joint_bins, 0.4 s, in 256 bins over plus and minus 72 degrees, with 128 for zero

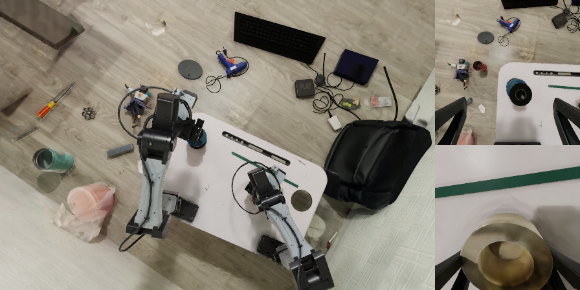R joints 46 83 43 -40 7 56, 190 -60 289, 20 4 -98, -18 -98 -7, 74. L joints 13 77 98 -83 7 11, 278 273 566, 48 -1 -88, 1 -100 2, 98. Camera 112 92 1595, 12 5 -99, 40 -92 0

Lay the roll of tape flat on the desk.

128 129 127 130 128 128 255 128 128 128 128 128 128 255
